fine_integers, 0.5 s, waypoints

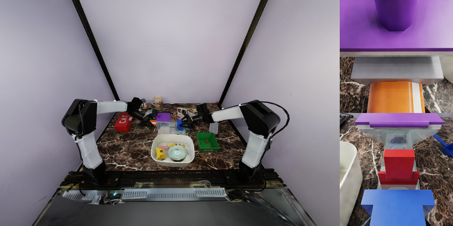R 323 -74 116, 4 92 -39, 100 -4 0, 42. L 334 140 112, -2 -76 -65, -100 4 -1, 48. Camera -170 14 643, 76 -1 -65, -1 -100 0
32269,-7368,11647,-15315,-14774,-10172,4205,33406,14039,11191,16730,-17440,7739,4821

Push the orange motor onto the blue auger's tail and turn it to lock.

32266,-7365,11648,-15314,-14776,-10172,3126,32153,14611,10991,16855,-14057,2980,3696
